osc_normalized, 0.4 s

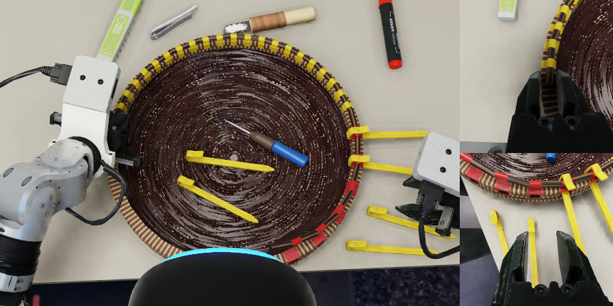R 250 -201 69, 26 65 -72, 93 -36 1, 27. L 361 151 47, 72 -17 -68, -23 -97 0, 14. Camera -2 0 864, 36 1 -93, 1 -100 -1

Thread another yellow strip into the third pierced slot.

[-0.042, -0.069, -0.039, -0.045, 0.016, 0.058, 0.32, 0.000, 0.000, 0.000, 0.000, 0.000, 0.000, 1.00]
